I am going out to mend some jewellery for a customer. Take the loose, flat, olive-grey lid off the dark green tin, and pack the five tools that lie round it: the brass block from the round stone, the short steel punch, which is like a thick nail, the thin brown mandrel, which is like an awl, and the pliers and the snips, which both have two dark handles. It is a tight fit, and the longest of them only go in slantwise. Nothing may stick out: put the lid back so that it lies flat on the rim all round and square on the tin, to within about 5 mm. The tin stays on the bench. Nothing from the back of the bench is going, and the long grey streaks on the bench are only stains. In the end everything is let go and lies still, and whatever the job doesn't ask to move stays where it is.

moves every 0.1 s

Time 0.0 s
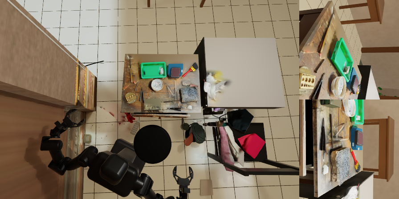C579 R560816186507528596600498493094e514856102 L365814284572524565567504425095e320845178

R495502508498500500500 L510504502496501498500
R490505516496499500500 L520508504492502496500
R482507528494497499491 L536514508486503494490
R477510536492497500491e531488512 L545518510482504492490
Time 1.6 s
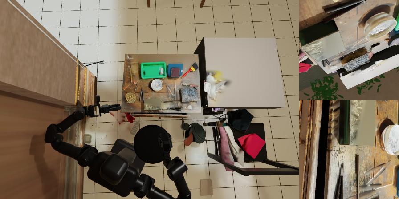C579 R526832242498567575600498505051e554800124 L438840298595527517532413461048e316812235

R477514537490498500488 L548526510480504493487
R478514537491498500492 L547526511480504493490
R477513538491498500488 L547528512480504493487
R478513538490498500491 L547527512480504493491
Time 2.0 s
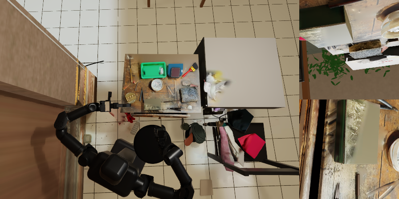C579 R516836258495576565600499509038e556785146 L458847302598518504518403487034e333802256

R483510531492498500491 L537523510484503495490
R488508523495499500495 L527518508489502497494
R494505511 L513509505495500498500
R498503503 L504504501
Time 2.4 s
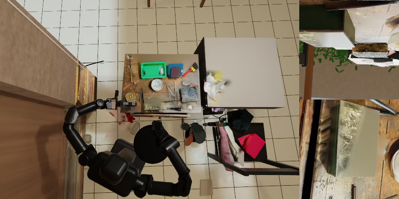C579 R512839265494580560599499510032e554780159 L468853304599514499514401500027e346802266

hold
hold
hold
R503504510500501501500 L504504500499500501500
R505507520500502502500 L509508500499499502500
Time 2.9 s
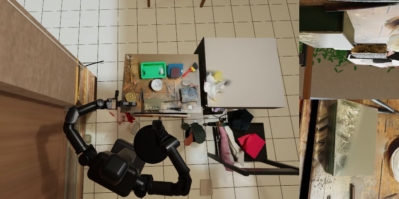C579 R513840268494579560600500509032e553780162 L469854305599514500514401500027e347802266

R508512535499502502500 L515514500500499504500
R511515545499502502500 L519517499500499504500
R513517550499503502500 L521516499500499503500
R513518549500503503500 L519515500500499503500e511512505
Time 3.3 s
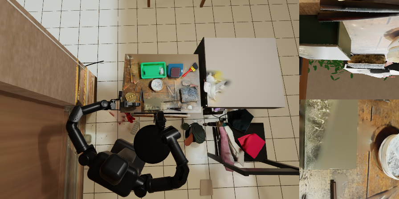C579 R517845286493580560600504507032e549780176 L476860304598519502519402500027e353803269

R513517549500503503500 L517512500e509514504
R514518549499503502500 L516509500
R511520544499503501500 L516507500
R510524537499503501500 L514505501500499501500
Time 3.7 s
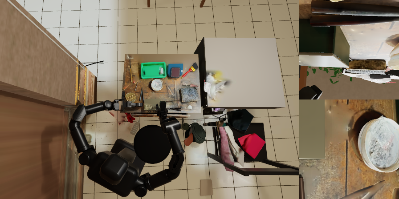C579 R521853305493580560600507503032e542783191 L482863305598520503520402501027e357807270

R506526523 L508503501e502510500
R503527511 L503501499e497511499
R500521503
R499516500
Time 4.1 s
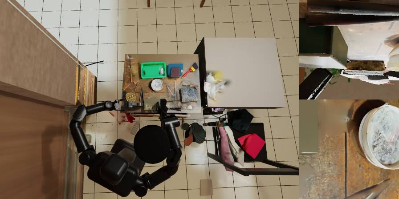C579 R522861310493580560600507502032e539788196 L484864305598521503521402501027e357809270

R494507500
R488504497
R485504496499499509500 Le497509498
R486503496499499516500 Le496511498
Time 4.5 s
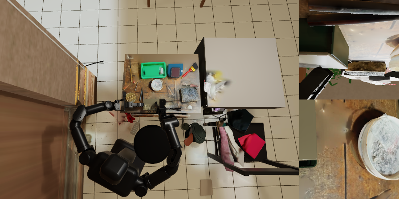C579 R518862310489579560599512503032e540789196 L484864304598521503521402500027e356811270

R490502497499500511500
R487502498499500505500
R489502498
R494500499
